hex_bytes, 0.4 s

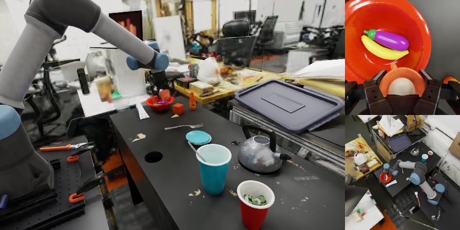R -76 379 1068, 15 99 4, 96 -16 24, 54. Camera 462, -4 43 90, 100 9 0

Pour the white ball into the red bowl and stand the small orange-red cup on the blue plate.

8807AB7EA8FA87B5C55ED
